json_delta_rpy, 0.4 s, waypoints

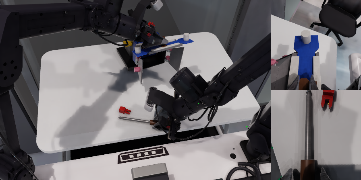R 164 -76 16, 22 54 -81, 92 -38 -1, 29. L 301 -107 221, 0 -87 -50, -93 -18 32, 15. Camera -271 78 698, 64 -12 -76, -19 -98 0

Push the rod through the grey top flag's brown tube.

{"right": {"position": {"x": 3.3, "y": 6.3, "z": -4.5}, "rotation": {"roll": 0.6, "pitch": -0.4, "yaw": 0.0}, "grip": 0.31}, "left": {"position": {"x": -0.1, "y": 0.1, "z": -0.2}, "rotation": {"roll": -0.1, "pitch": 0.0, "yaw": 0.0}, "grip": 0.00}}
